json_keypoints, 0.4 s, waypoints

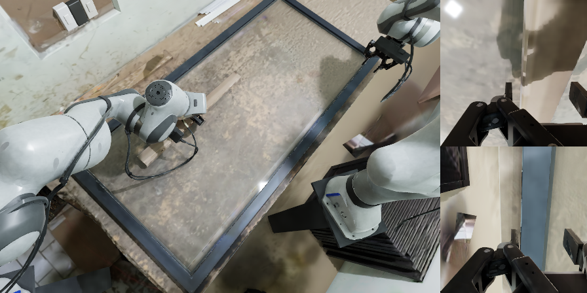R 471 -905 81, 0 0 -100, 85 53 0, 53. L 449 -118 27, 26 -33 -91, 85 53 5, 66. Camera 3 1 868, 32 -20 -93, -29 -95 10
{"right": {"points": [471.3, -904.9, 200.6, 439.8, -924.0, 80.7, 501.9, -885.4, 80.5]}, "left": {"points": [418.2, -77.8, 135.6, 485.2, -95.0, 28.6, 412.4, -140.2, 24.6]}}

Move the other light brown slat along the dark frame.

{"right": {"points": [471.3, -904.8, 200.7, 439.9, -923.8, 80.8, 501.8, -885.3, 80.6]}, "left": {"points": [429.5, -44.5, 188.0, 496.5, -61.4, 80.8, 423.6, -106.9, 76.9]}}
